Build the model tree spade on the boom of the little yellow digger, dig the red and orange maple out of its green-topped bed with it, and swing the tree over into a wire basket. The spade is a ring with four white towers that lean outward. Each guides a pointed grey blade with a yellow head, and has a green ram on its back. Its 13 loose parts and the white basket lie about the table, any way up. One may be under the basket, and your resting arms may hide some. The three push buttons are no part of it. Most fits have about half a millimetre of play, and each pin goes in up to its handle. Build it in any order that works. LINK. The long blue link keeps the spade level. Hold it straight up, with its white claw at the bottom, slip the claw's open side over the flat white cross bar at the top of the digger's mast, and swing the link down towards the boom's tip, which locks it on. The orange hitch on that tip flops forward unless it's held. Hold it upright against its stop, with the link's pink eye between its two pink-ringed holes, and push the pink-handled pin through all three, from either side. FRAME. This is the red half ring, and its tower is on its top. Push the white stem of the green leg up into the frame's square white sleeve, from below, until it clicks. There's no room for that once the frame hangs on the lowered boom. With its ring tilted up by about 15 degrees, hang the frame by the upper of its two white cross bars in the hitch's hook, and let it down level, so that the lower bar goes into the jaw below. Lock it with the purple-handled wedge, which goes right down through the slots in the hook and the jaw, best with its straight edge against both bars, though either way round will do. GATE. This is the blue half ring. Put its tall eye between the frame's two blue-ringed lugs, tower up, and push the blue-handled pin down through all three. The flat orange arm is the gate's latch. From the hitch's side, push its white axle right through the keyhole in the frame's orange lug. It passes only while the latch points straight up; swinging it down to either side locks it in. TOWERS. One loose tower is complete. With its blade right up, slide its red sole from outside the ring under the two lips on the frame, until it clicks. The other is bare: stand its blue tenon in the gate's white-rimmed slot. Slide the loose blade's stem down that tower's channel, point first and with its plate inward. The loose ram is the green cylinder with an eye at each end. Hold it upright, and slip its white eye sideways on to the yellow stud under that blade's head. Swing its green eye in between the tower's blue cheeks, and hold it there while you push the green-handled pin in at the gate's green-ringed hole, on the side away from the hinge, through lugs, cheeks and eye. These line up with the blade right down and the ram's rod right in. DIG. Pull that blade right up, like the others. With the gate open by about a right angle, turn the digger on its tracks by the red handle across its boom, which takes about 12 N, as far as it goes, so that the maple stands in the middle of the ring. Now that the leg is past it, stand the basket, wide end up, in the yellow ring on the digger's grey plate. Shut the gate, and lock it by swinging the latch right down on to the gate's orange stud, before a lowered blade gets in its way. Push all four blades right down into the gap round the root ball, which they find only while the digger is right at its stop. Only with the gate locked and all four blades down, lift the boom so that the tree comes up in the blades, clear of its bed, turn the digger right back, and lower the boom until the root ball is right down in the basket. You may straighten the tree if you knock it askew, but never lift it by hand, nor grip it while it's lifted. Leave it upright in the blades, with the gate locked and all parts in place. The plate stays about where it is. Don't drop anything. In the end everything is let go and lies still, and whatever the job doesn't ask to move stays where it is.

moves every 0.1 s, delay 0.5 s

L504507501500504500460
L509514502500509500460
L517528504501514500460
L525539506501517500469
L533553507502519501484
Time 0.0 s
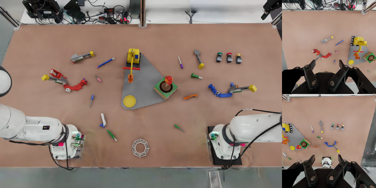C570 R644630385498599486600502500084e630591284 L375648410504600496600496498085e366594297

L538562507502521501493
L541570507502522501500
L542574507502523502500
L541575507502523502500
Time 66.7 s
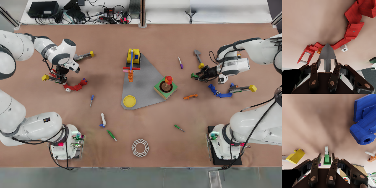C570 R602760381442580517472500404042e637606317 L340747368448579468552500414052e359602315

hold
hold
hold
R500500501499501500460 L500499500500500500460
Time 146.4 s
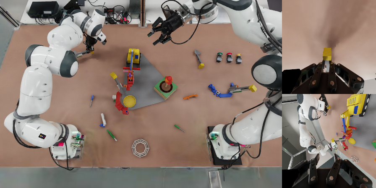C570 R506663387419539456552583477056e613606314 L386744434452586482537501407016e393637340

R500498501 L554440457500516491490
L555442458500516491490
L556444459500516491490
R501501498 L558445459499515490490
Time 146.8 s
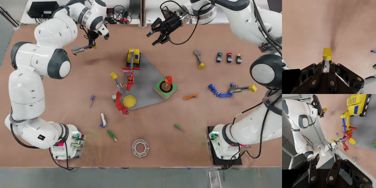C570 R505664388419538456551583477056e613607315 L402723427459590489523499403016e393621330

R501501498 L560446458499515490490
R501501498 L562447458499515489490
R501501498 L563448459499515489490
R501501498 L564449459499515489490
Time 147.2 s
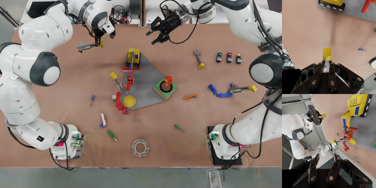C570 R504663389419538456551583477056e612607316 L420706417465593496508499400015e392610318

R501501498 L565449460499515489490
R502501498 L567449462499515489490
R502501498 L568449463499515489490
R502501498 L570450464499516488490
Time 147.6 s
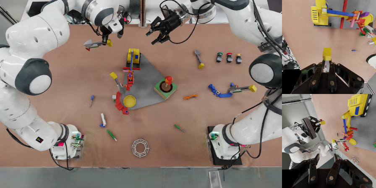C570 R504663389419538456551583477056e612607316 L438691407472596501494500400015e392604310

R502501498 L571452464499516488490
R502501498 L572454464499517488490
R502501499 L572456464499517488490
R501501499 L569463467499517488490
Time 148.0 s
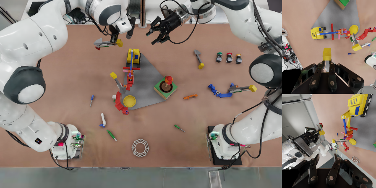C570 R504663389419538456551583477056e612607316 L458677396482598505480501402015e392601304

L566470470499517488490
L557483476499516489490
L551493482499515489490
L540503489499513490490
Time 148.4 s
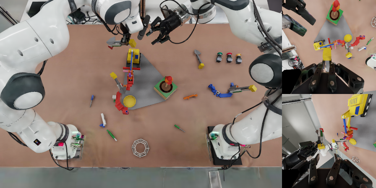C570 R504663388419538455551583477056e612607316 L479664384493599508465505406015e395601301

L532509493499511491490
L521507497499508493490
L513504497499505495490
L507499497499504496490
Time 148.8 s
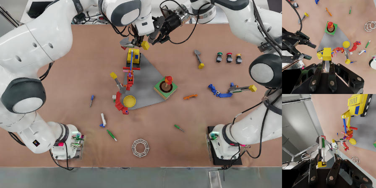C570 R504663388419538455551583477056e612607316 L493657376502600509453509412015e397601299

L506496497499503496490
L506495497499502496490
L506495497499502496490
L503496497499502497490
